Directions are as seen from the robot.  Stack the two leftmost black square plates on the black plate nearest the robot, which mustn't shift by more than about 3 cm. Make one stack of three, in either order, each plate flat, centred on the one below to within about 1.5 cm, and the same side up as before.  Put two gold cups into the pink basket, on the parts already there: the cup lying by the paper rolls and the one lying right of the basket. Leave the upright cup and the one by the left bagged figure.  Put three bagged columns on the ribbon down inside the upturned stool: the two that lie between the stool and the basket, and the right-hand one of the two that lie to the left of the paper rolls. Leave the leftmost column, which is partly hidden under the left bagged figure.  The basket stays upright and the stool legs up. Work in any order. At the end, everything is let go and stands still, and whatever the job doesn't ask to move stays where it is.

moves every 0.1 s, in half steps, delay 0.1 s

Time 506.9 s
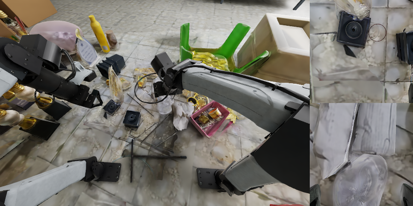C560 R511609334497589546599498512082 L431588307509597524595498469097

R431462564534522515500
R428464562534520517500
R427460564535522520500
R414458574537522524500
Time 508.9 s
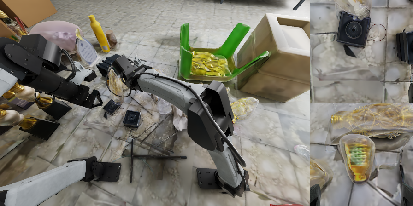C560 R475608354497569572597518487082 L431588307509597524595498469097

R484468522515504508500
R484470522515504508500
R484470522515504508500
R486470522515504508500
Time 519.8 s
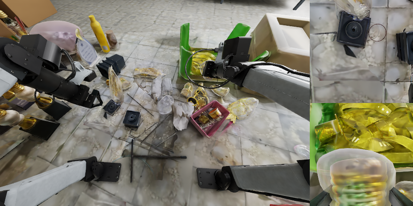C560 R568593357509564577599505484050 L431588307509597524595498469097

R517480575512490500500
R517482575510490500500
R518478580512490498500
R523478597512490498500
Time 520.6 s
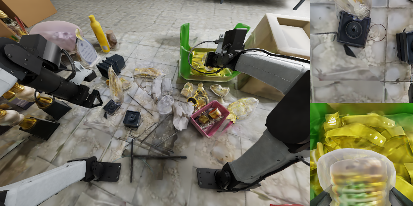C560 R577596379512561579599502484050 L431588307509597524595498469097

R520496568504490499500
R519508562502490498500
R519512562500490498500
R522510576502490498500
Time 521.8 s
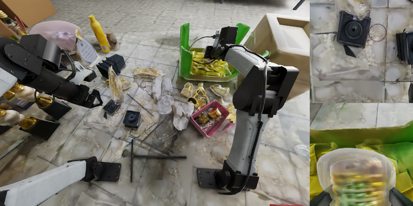C560 R587604406514557581599499483050 L431588307509597524595498469097

R500518516500492502500
R499514520502492502500
R499514520502492502500
R497514520502490502500
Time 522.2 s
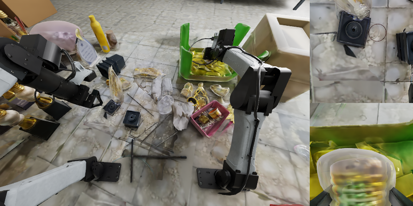C560 R587607408514558580599499484050 L431588307509597524595498469097

R497514518502490502500
R497512518502490502500
R498508516502492502500
R498502514502492502500
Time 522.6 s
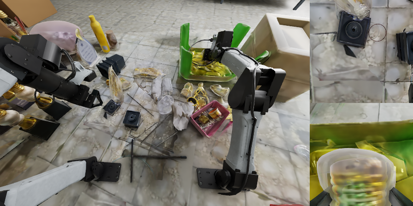C560 R587610409514558580599498484050 L431588307509597524595498469097

R498500510502492502500
R497498508501490504500
R497500508501490504500
R497500508501492504500
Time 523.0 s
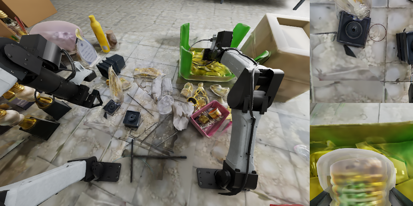C560 R587610410514558581599499484050 L431588307509597524595498469097

R499502506500494502500
R498504502
R496506499
R496504499
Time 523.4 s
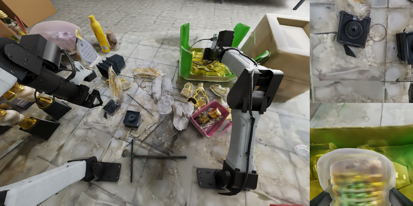C560 R587610410511557581599500486050 L431588307509597524595499469097

hold
hold
hold
hold
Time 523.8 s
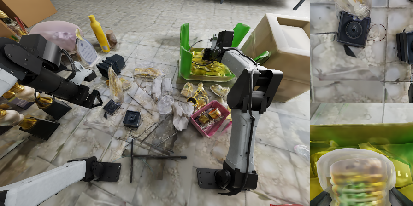C560 R587610410510558581599500487050 L431588307509597524595499469097

R500496500
hold
R500498500502500500526
R500498500502500500526
R500498500502500500516
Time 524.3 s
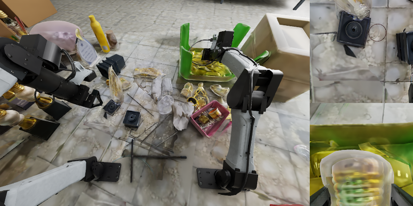C560 R587610410510558581599500487067 L431588307509597524595499469097

hold
hold
hold
R498478486
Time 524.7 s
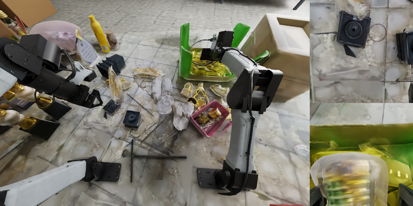C560 R587610410510558581599500487075 L431588307509597524595499469097

R496458471
R494430459
R494380459508500499500
R492362450510500498500
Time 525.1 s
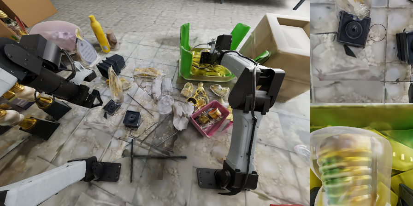C560 R587614407510561578599500487075 L431588307509597524595499469097

R487370441509500497500
R479408424503500494500
R471436414499502492500
R471454416498504490500
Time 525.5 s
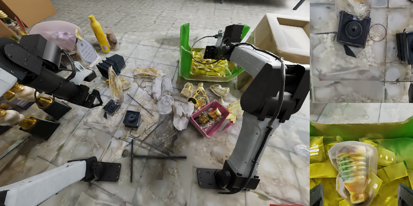C560 R586600397510560580599500487075 L431588307509597524595499469097

R466454422502504486500
R465446424504506484500
R468444418507506483500
R481440438508508485500
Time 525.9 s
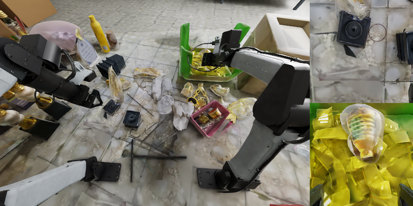C560 R579602384512565575599496488075 L431588307509597524595499469097

R483446439509508483512
R482454434509510483512
R476466417505510483507
R480462436506508485500
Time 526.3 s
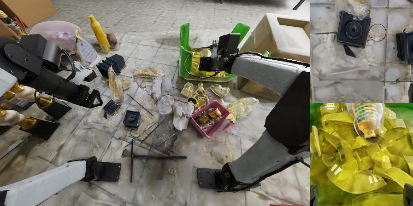C560 R575601373517565575599490487086 L431588307509597524595499469097

R479458440508510485500
R477464438508510485500
R472474421504512484500
R477472438504512488500
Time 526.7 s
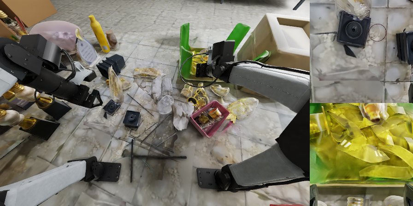C560 R569601362521565574598483487087 L431588307509597524595499469097

R472470443506514489500
R467476442504514486500
R458488429500516486500
R467486440502514488500
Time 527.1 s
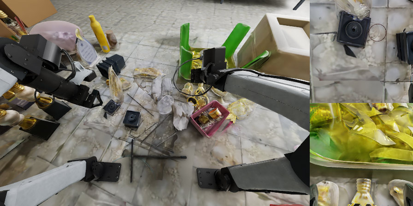C560 R561601354524563574597478487087 L431588307509597524595499469097

R468488442500516488500
R470492443498518488500
R468494442496518485500
R468496444496516487500
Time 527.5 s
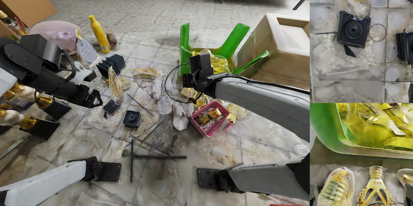C560 R551602349528562573596474486087 L431588307509597524595499469097

R491494456498516488500
R502492462498516490500
R503492466498516490500
R499494467498514490500
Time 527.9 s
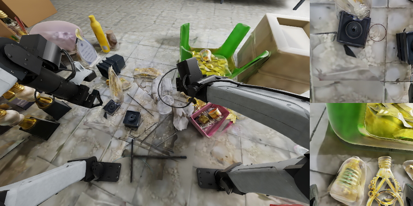C560 R545603344530562572595472485087 L431588307509597524595499469097

R494492471498510490500
R498492475498510490500
R503492478498512490500
R501492480498512488500
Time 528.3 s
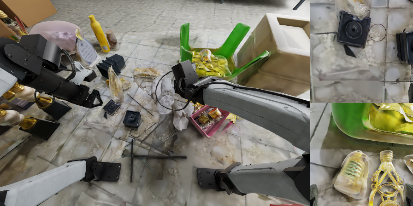C560 R542604341532563571594470484087 L431588307509597524595499469097

R499492482498510488500
R502490486500510490500
R508490489500510490500
R511488492500510490500
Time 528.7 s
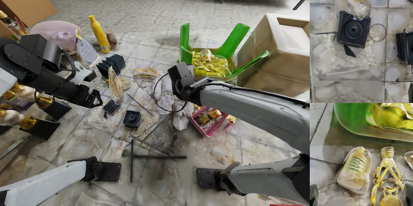C560 R540604339533563570594469483087 L431588307509597524595499469097

R511488494500508490500
R511488494499508492500
R511488494499506492500
R509490493499506492500
